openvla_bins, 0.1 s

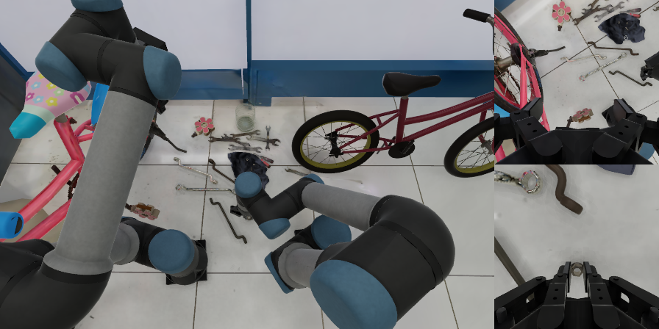R 7 188 1055, 2 46 89, 100 -2 -1, 15. L -257 -162 746, 1 45 89, 83 50 -26, 85. Camera 1054, -2 -46 -89

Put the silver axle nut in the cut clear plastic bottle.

130 121 121 128 128 128 0 128 128 128 128 128 128 255
